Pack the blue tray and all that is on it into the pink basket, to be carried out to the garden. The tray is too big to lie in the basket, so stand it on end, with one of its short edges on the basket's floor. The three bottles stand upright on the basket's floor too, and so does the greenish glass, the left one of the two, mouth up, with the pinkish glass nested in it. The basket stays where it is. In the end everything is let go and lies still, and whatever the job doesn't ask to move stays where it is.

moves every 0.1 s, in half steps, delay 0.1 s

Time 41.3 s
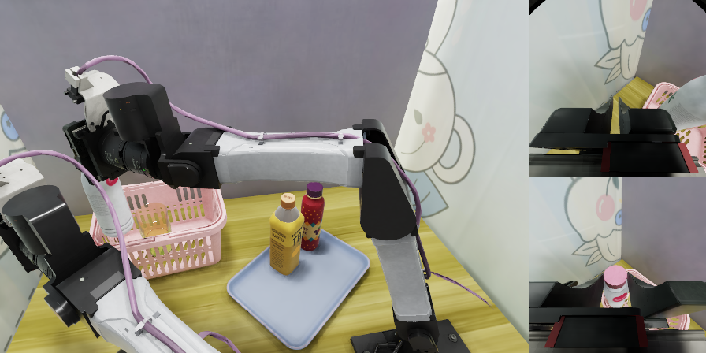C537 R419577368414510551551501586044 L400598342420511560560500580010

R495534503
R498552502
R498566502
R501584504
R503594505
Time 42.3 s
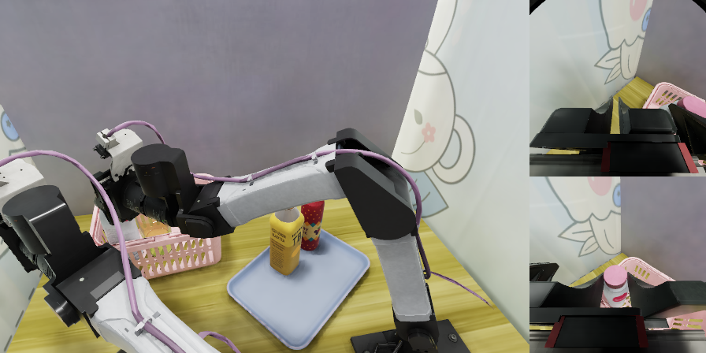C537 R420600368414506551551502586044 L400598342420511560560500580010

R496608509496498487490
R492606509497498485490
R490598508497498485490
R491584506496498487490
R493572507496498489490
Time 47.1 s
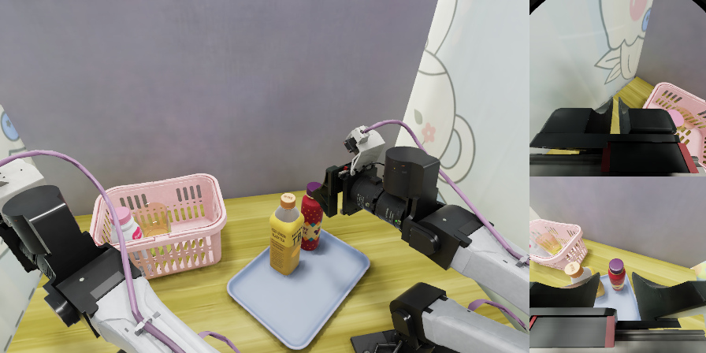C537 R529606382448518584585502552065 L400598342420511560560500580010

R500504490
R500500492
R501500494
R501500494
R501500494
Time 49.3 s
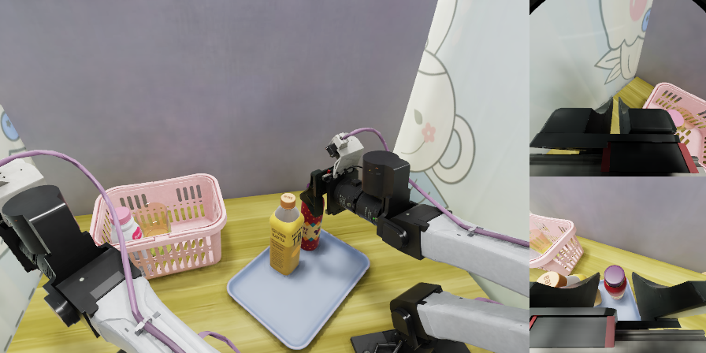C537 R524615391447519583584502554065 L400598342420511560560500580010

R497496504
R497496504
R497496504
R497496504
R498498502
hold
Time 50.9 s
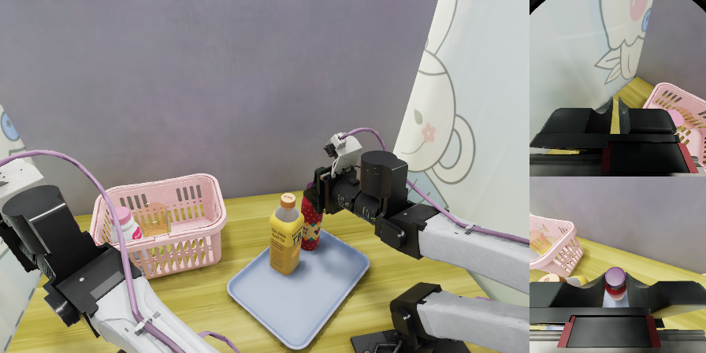C537 R523615392447519583584501554037 L400598342420511560560500580010

R500500500500500500465
R500490500
R500482500
R496456501
R493432505
R475398511508494500490
R459362521516490501490
R433326530524484505490
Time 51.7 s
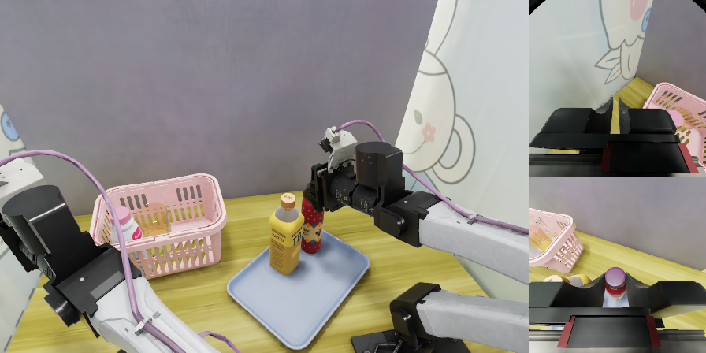C537 R522613391447528580584501555037 L400598342420511560560500580010

R418310531529480506490
R404314522527478505490
R398324512524476505490
R390330499521474508490
R388334488518474510490
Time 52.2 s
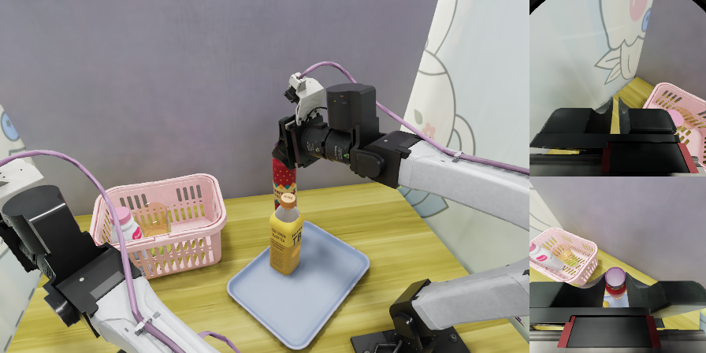C537 R505591395437524574575495566037 L400598342420511560560500580010

R383348473514472511490
R379362464512472513490
R377388453507472514490
R376406447503472515490
R377432443499474516490
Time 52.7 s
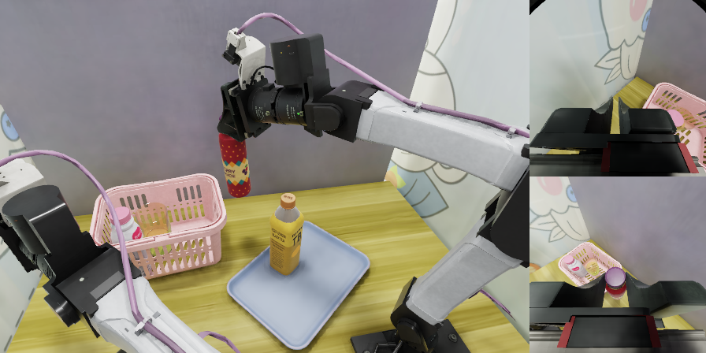C537 R477573390423523559559493580037 L400598342420511560560500580010

R377448443495474515490
R396466449495478515490
R413474456495482517490
R445478469497488518490
R463476479498492518490
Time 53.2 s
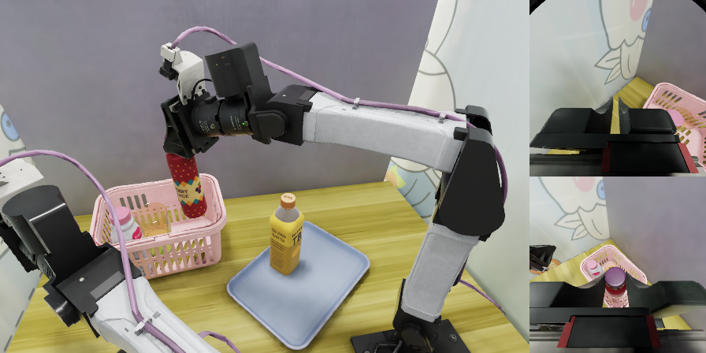C537 R451578379414528543544497590037 L400598342420511560560500580010

R484474487500496518490
R494488491499496514490
R500490490498496508490
R500474490500496510490
R500458492502496513490
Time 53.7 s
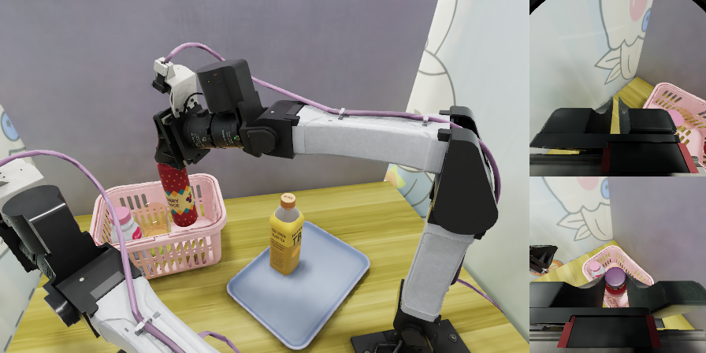C537 R448582378413527542543499590037 L400598342420511560560500580010

R500458492502496513490
R500458492502496513490
R500458492502496513490
R500460492502498513490
R502466492500498510490
R503468495500498508490
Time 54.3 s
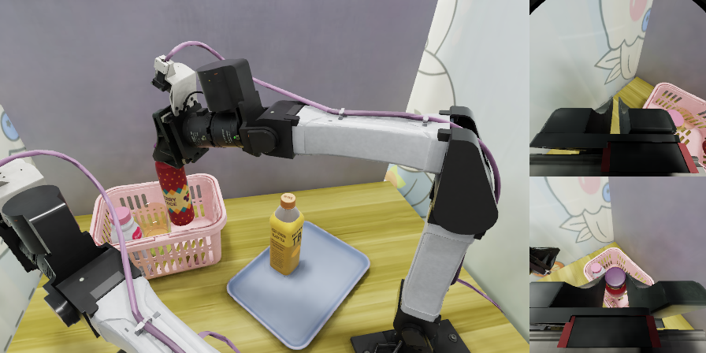C537 R448581378412524541542500591037 L400598342420511560560500580010

R505472495501498506490
R505472497503500507490
R504474499503500505490
R504480501
R500488502
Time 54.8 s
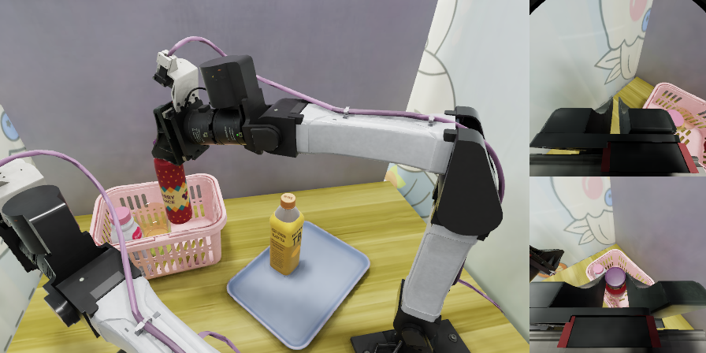C537 R448578377411522540541501591037 L400598342420511560560500580010

R500492502
R500494502
R500496502
hold
hold
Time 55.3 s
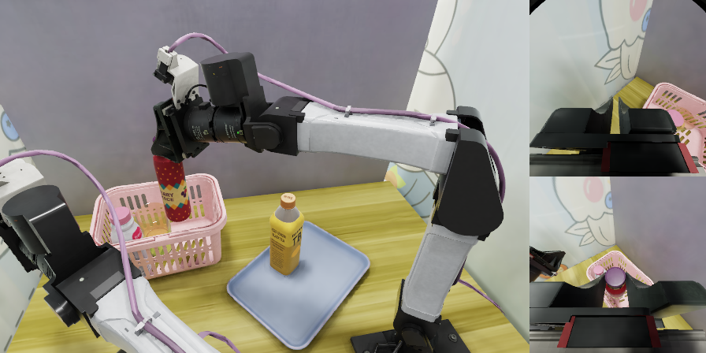C537 R448577377411521540541501591037 L400598342420511560560500580010

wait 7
R500508498
R500512498
R501528496
R501544494
R502576492
R504604491497500493490
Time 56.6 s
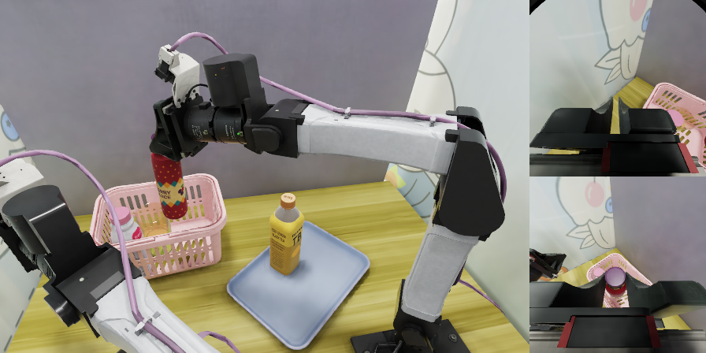C537 R447576377410518540541501591037 L400598342420511560560500580010

R502624490496502491490
R502632492496502491490
R500632492496502491490
R497638495496502491490
R495640497494502489490
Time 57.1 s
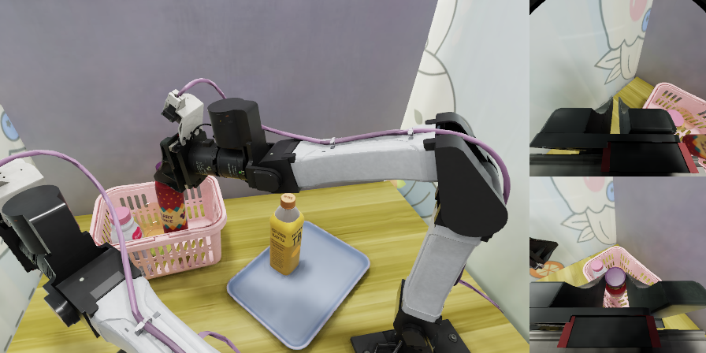C537 R447592375409515540540501592037 L400598342420511560560500580010

R494646499493502484490
R498636498491504482490
R503616496493504484490
R505594497494504487490
R504582499494504489490
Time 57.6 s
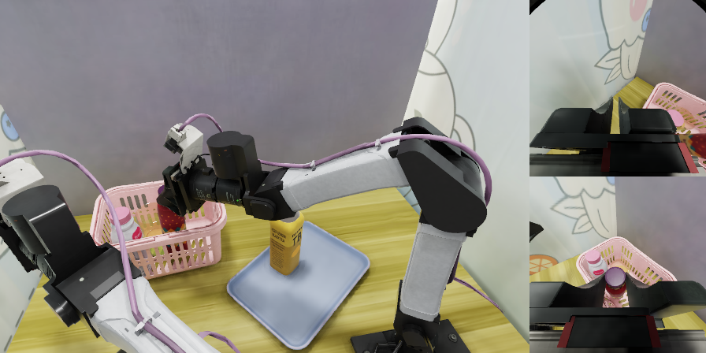C537 R445605375409515539540501592037 L400598342420511560560500580010

R506576499494504487490
R507574497494502487490
R509570498494502487528
R509570498494502487528
R509570498494502487524
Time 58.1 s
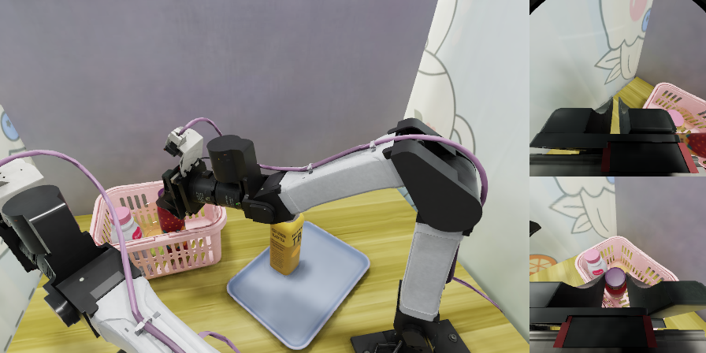C537 R445607375409515540540501592039 L400598342420511560560500580010

R511578496493502484500
R511576496493502484500
R507562497494502487500
R502536498496502491500
R502514498
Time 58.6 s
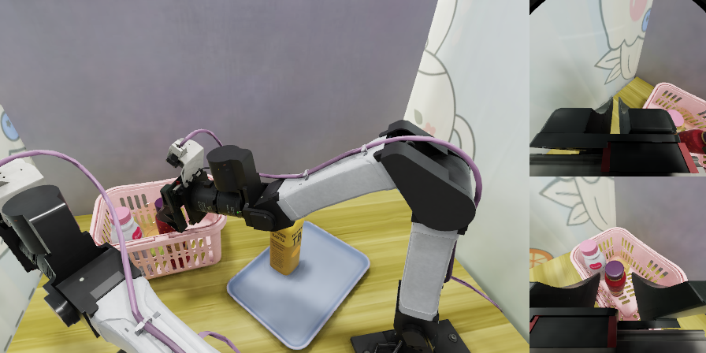C537 R445614375410519540541501591063 L400598342420511560560500580010

R502506500
R502504498
R502504498
hold
hold
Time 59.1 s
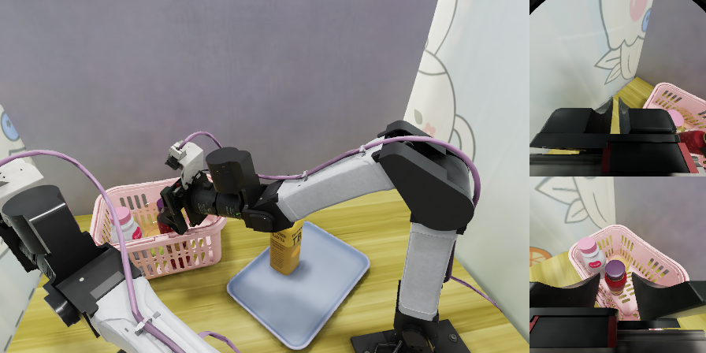C537 R446615375411520540541501591063 L400598342420511560560500580010

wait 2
R507492497
R514484493
R536462485
R555434478503502507500
R585402474506504511495
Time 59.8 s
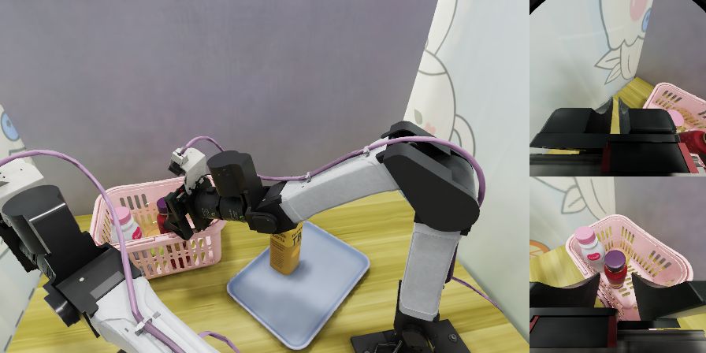C537 R450618373412526540541501591063 L400598342420511560560500580010

R603394471506506513495
R624404469506508513500
R634416471506508511500
R642426473504510509500
R643426477506512511500
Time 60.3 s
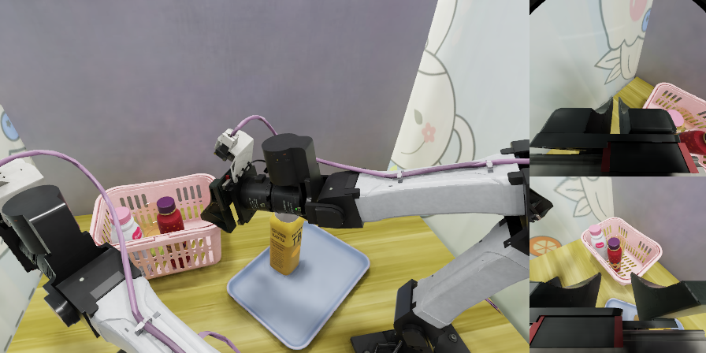C537 R473603364412524542543500590059 L400598342420511560560500580010

R641438489506512511500
R637454497506512511500
R624490510506510509500
R611518516507504507500
R584540519505498503500
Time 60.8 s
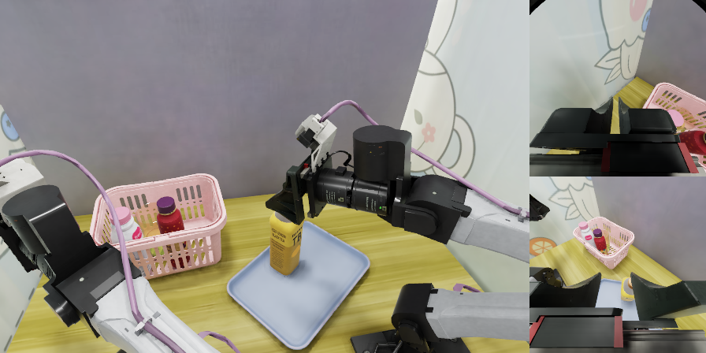C537 R502595364417519552554502584059 L400598342420511560560500580010

R561544512506492501500
R529532500504484501500
R512514492506482501500
R496496487508482502500
R494488487510486502500
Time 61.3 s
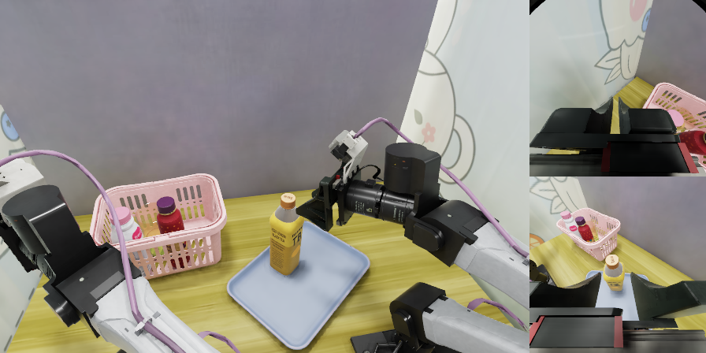C537 R517604369420519557559503581059 L400598342420511560560500580010

R496484491509490504500
R499484496509494504500
R501486496508496502500
R500486498508496502500
R500488498508496502500
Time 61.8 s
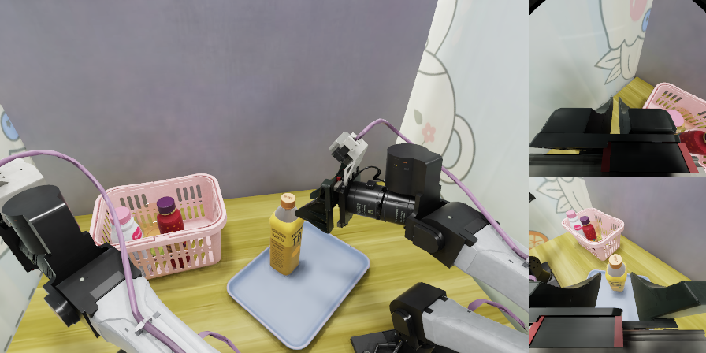C537 R516604368418518554555503583059 L400598342420511560560500580010

R500490500506498501500
R500494498
hold
hold
hold
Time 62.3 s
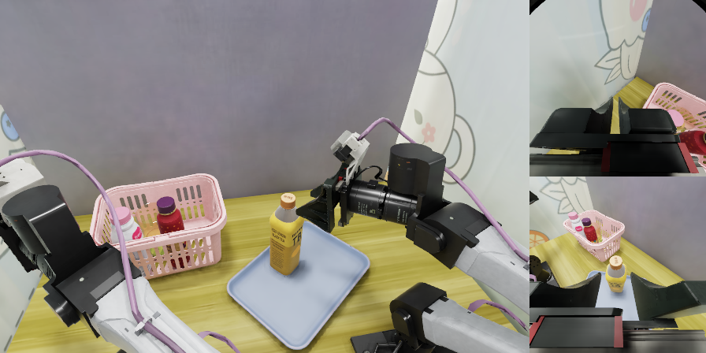C537 R516603368417516553554500584059 L400598342420511560560500580010

hold
R495502503
R491504506
R481512515
R471526521
R464538526493502496500
R462542529493506496500
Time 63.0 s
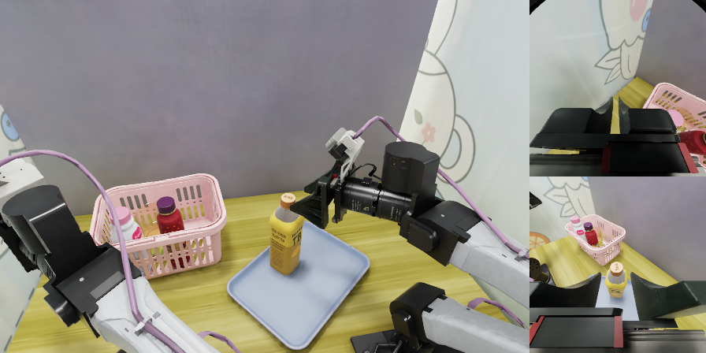C537 R513602369415512552552499585059 L400598342420511560560500580010

R466538526493506496500
R475536524491508496500
R487528516492508498500
R492520511492506498500
R497518505492506498500
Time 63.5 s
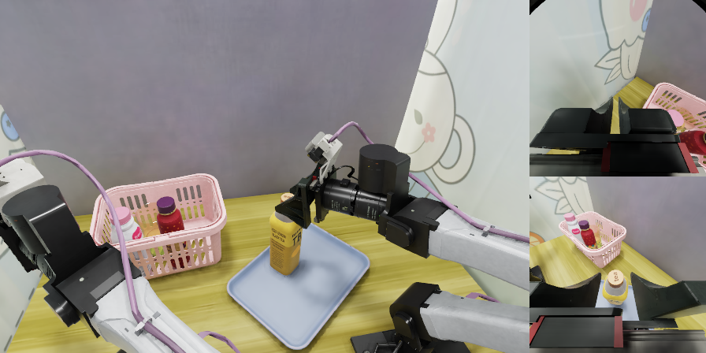C537 R506607374416514552552498585059 L400598342420511560560500580010

R497512504494506501500
R498508502496504501500
R500510502494504501500
R500512500494504499500
R500512500494504499500
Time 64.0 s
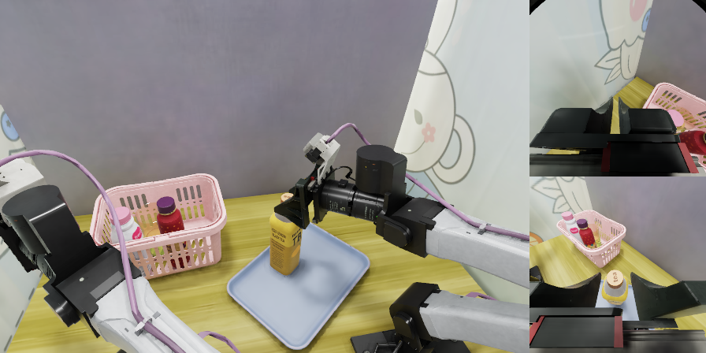C537 R506608374416515552553499585059 L400598342420511560560500580010

R500510500494504499500
R500508502
R500506500
hold
hold
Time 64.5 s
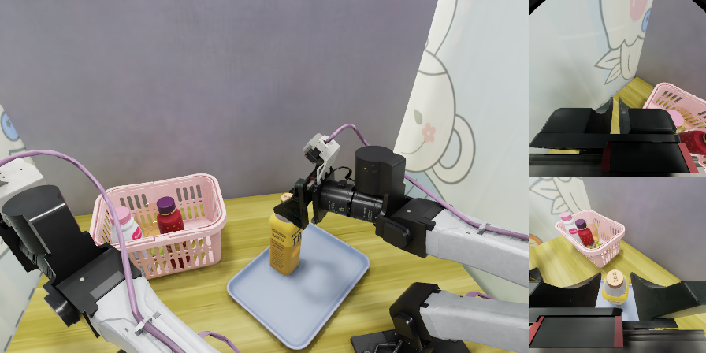C537 R506608375417516554555501584059 L400598342420511560560500580010

hold
hold
hold
hold
hold
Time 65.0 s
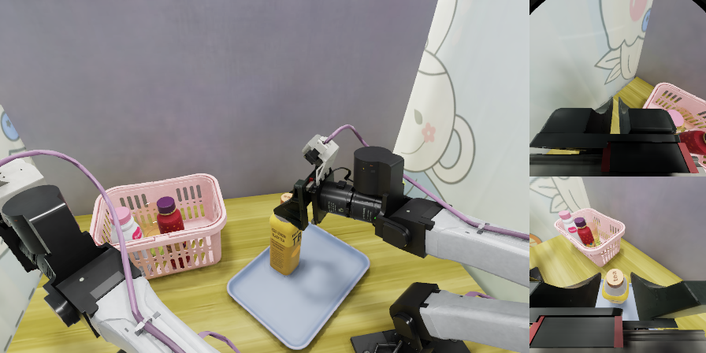C537 R506609375417517554555501584059 L400598342420511560560500580010

hold
R500498500502498500460
R500498500502498500460
R500500500502498500460
R500500502502500500471
R500500502502500500471
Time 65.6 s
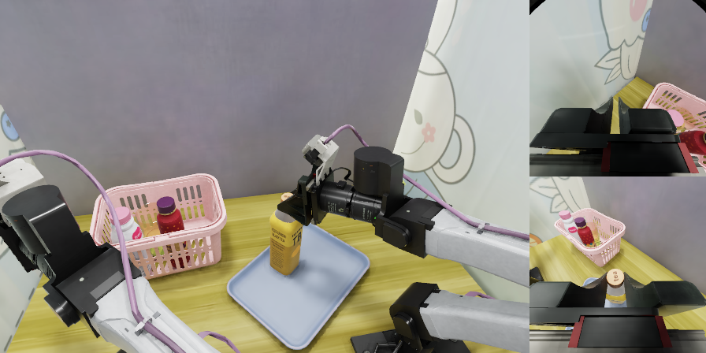C537 R506609374417517554555501584030 L400598342420511560560500580010

R502500502500500500471
R502492502
R500482500
R498456500
R498430500
R489390502
R483350505509500508490
R469306510515500515490
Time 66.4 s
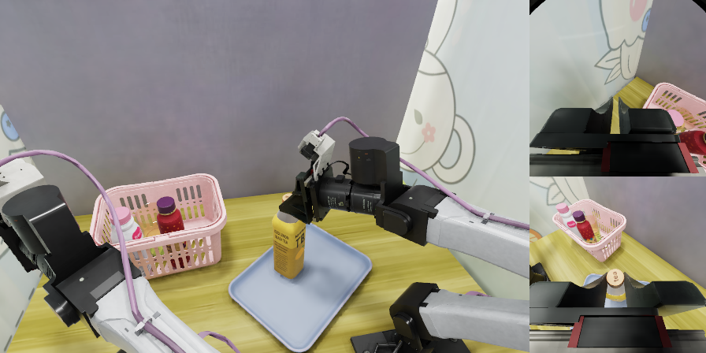C537 R506609374419529552555504584030 L400598342420511560560500580010

R457268510522500521490
R449258510522500523490
R449268508518502520490
R440298515515504519490
R433318521515506519490
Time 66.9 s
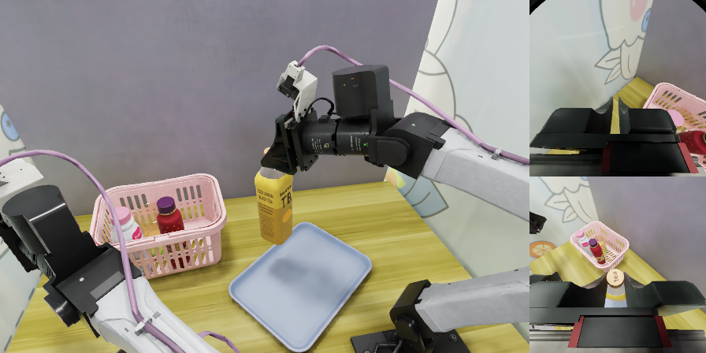C537 R497583375418529549552502585030 L400598342420511560560500580010

R418352535513506519490
R406380543511508516490
R394410552509506516490
R387424557509506518490
R389428558511506518490
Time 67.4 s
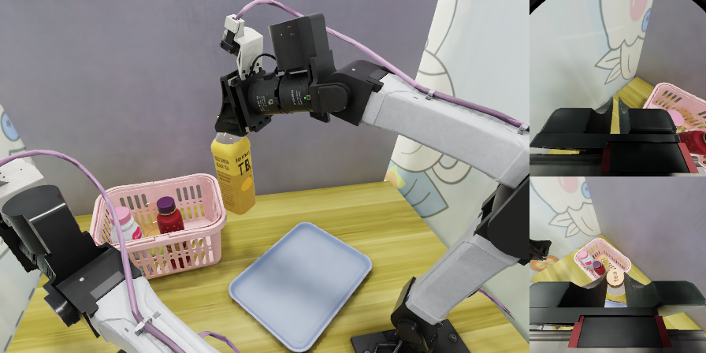C537 R476569383418530549552501586030 L400598342420511560560500580010

R392424552512506521490
R415426538514504523490
R433442530512504523490
R464454515510504520490
R482466507509504518490
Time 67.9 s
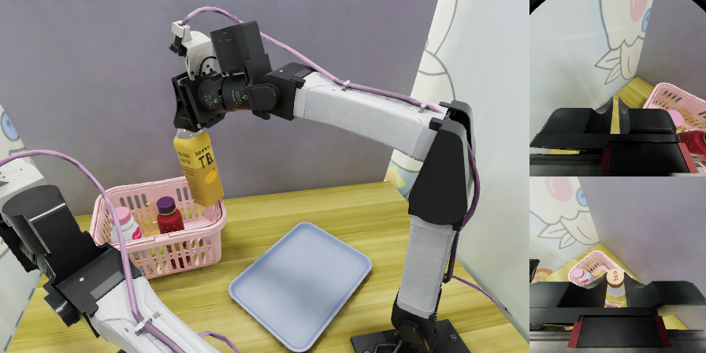C537 R454573395418529550553500585031 L400598342420511560560500580010

R494472501507504516490
R500478498506502511490
R505476495502502509490
R508474491503502507490
R510474492501502506490
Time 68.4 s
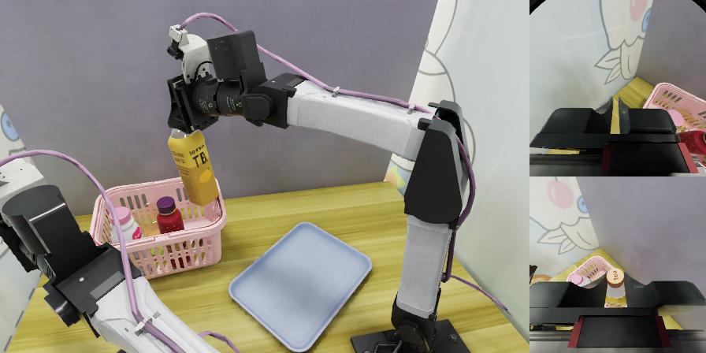C537 R451574396417524551553500585031 L400598342420511560560500580010

R510474492501502506490
R510474492501502506490
R508474491501502506490
R507474493501502506490
R507476493501502506490
R507476493501502506490
R505478493
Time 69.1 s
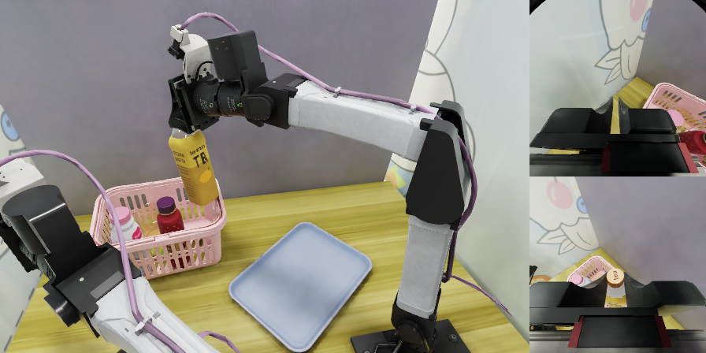C537 R452574396418523552553500585031 L400598342420511560560500580010

R503478495
R501478496
R501478496
R500478498
R500480498505498503490
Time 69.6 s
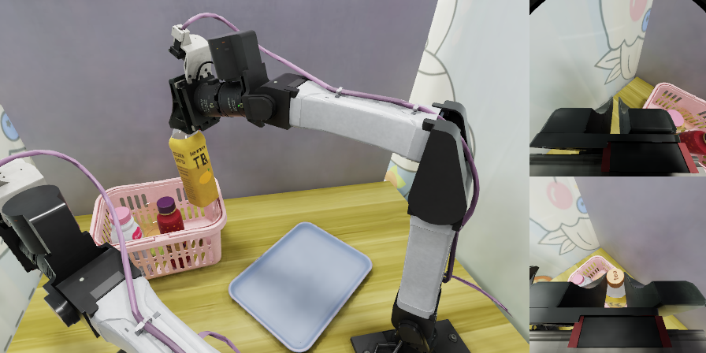C537 R452574396418524552554502584031 L400598342420511560560500580010

R502480500505500503490
R502480500
R502482500
R500486502
R500488502
